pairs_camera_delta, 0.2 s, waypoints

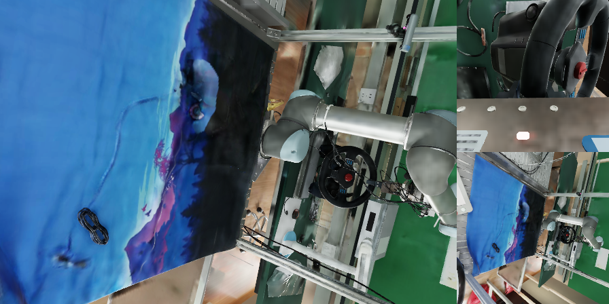R 634 134 1374, -80 -20 57, -56 -10 -82, 31. Camera 577, 79 20 -58

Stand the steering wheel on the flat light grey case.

position x=+5 y=-3 z=+20 rotation rx=+0.9 ry=+0.7 rz=-0.5 grip=-31
